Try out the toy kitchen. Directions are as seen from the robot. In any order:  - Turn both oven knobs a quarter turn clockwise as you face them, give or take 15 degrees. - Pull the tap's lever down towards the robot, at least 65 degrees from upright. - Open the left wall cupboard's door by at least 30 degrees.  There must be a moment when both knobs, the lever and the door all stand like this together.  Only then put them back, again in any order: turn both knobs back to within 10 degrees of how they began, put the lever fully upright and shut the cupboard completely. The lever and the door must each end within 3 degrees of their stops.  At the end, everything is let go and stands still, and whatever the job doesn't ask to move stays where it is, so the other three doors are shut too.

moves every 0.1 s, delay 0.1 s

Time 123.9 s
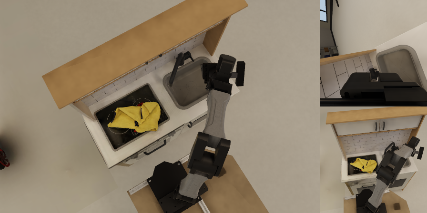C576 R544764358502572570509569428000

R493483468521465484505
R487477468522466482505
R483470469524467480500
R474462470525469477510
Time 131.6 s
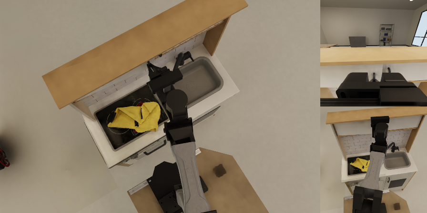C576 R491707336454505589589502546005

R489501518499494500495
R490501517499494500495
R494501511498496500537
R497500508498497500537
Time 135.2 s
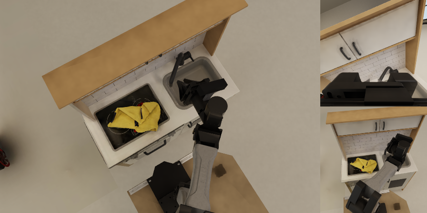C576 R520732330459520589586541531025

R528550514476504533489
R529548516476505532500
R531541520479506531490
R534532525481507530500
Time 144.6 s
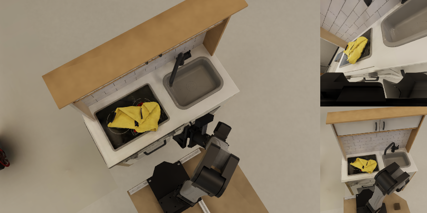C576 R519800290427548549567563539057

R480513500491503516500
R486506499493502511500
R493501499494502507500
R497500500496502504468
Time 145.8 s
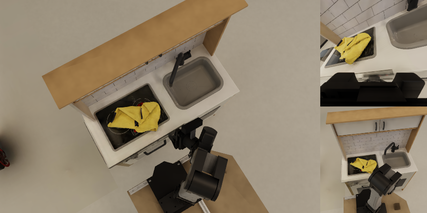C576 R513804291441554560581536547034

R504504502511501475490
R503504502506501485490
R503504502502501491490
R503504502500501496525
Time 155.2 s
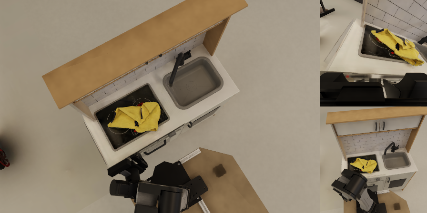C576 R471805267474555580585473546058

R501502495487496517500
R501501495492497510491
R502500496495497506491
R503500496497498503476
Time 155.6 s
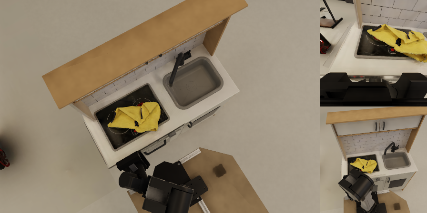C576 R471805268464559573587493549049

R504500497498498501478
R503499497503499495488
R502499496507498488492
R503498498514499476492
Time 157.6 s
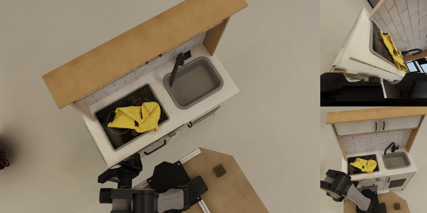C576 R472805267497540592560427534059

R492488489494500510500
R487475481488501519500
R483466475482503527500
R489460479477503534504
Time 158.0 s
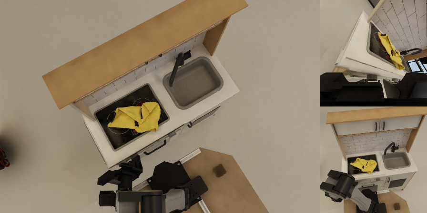C576 R472799264494544590564433537059

R495460484474503537500
R506459493474501535510
R515462501476499531507
R524461513479497524508
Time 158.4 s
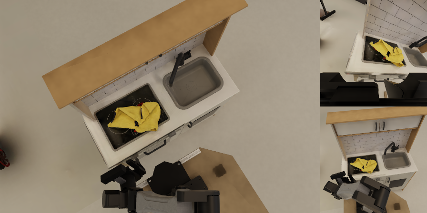C576 R470782261476557579586474544067

R531460521481494519500
R536466529486491508500
R532468533490487502500
R521467531494483500500
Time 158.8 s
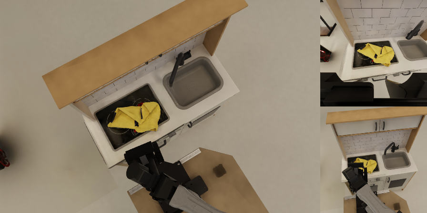C576 R485769273472564571593499537072

R516467527497482501500
R504478514499483501500
R495486504501485501500
R492491499501489501500
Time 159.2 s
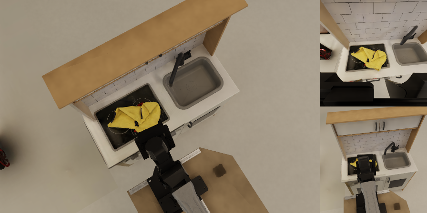C576 R493762282468568566590501543072

R495491500502493502500
R497490502502496502500
R498490503503497502500
R499491503503498502500
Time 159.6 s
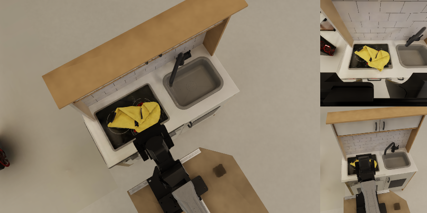C576 R492762281464569563587501549072

R499494502
R500495501
R500496501
R500498501
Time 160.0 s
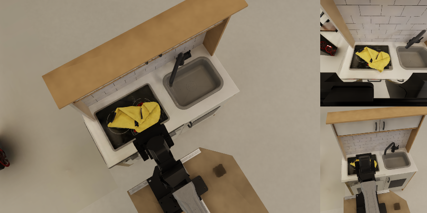C576 R491760281462568563586502550072

hold
hold
hold
hold
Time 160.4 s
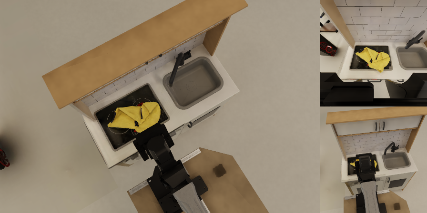C576 R491760281462567563586502550072

hold
hold
hold
hold
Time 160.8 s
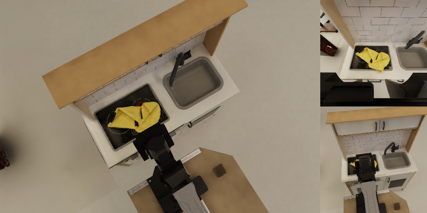C576 R491760281462567563586502550072

hold
hold
hold
hold
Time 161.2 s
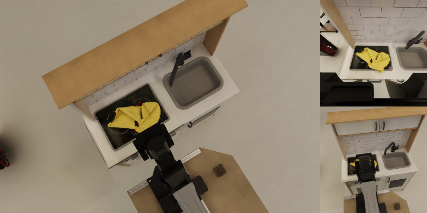C576 R491760281462567564586502550072

done
